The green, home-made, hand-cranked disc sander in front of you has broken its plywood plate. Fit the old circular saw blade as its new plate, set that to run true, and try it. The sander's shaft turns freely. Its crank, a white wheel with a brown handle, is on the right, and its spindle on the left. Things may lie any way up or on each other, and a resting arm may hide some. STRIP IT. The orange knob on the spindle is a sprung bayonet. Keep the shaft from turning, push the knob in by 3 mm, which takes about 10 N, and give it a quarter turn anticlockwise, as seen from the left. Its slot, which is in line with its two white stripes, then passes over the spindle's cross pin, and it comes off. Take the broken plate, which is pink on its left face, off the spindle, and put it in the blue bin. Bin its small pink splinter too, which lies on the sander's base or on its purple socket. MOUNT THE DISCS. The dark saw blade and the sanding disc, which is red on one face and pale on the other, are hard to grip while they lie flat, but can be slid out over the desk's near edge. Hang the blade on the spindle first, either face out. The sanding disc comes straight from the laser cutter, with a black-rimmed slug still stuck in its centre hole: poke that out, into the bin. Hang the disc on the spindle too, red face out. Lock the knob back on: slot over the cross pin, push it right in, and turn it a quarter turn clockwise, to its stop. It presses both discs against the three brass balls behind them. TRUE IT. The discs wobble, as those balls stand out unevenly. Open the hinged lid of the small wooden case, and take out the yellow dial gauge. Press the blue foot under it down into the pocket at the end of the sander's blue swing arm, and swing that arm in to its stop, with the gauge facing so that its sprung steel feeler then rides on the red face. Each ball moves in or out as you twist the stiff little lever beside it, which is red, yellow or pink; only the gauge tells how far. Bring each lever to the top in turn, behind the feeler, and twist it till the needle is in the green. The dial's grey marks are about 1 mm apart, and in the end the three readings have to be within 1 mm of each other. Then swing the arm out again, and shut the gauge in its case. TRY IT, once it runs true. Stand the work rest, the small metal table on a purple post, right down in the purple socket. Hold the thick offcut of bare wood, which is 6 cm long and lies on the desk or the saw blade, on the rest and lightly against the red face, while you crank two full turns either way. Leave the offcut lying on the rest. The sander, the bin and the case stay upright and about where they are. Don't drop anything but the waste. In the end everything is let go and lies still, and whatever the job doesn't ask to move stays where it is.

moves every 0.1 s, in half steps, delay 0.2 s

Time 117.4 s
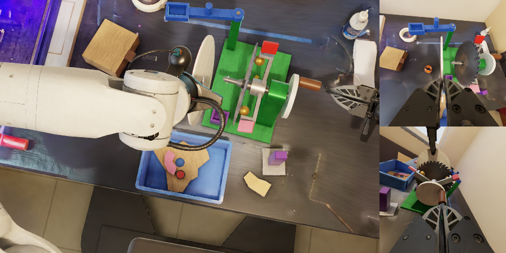C576 R569723324416532543524450583000e615661228 L503712322525587542595485474004e410635292

L525516509503500512496e549508525
L521512510503500508496e540508520
L519510506503500506496
L511508507503500506496
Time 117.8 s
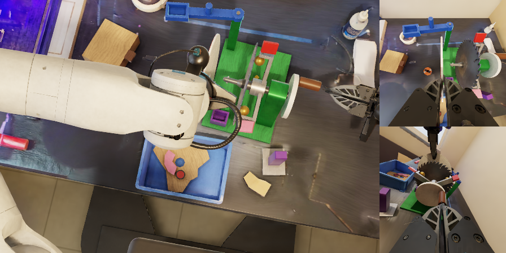C576 R569722324416532543524450583000e615663227 L508715324518588543596493474004e420635297

L509508505501500506496
L507506507
L507506505500500504496
L505506506500500504496
